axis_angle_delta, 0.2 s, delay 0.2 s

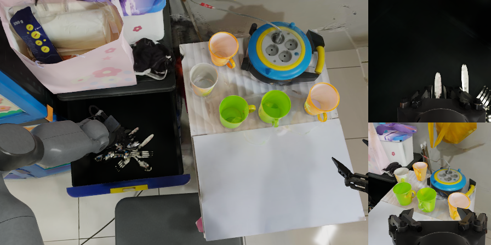R 303 -428 511, 74 36 -57, 43 -90 -1, 89. L 490 144 47, 27 -31 -91, -75 -66 0, 25. Camera 160 -29 1373, 26 -2 -97, -6 -100 0

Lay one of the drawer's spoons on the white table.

left position: 0.2 0.0 -0.1; rotation: -0.24 -0.86 0.45 0.1; gripper: 0.0
